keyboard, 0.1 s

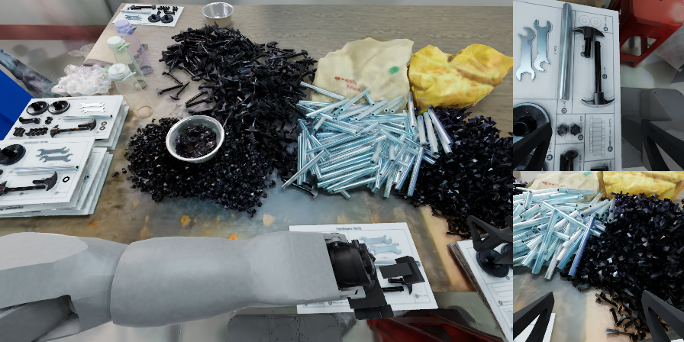R 569 483 125, 0 39 92, 100 1 -1, 89. L 256 534 -7, 53 84 -13, 4 -18 -98, 89. Camera 640, 1 88 47, 100 -1 0

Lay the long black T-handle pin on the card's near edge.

esc
